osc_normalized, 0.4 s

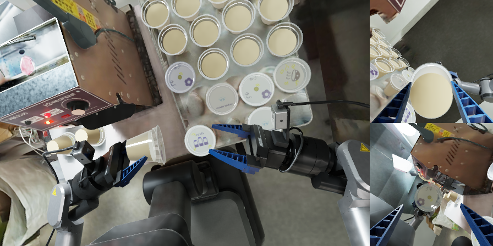R 169 -234 241, 49 87 10, 41 -12 -90, 100. L 198 -61 252, 29 -94 16, -65 -7 75, 70. Camera 227 -278 719, 0 21 -98, -30 -93 -20

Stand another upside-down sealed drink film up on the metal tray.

[-0.039, 0.314, 0.075, 0.158, 0.031, -0.031, -1.00, 0.020, -0.193, 0.089, -0.222, 0.088, 0.078, 0.43]
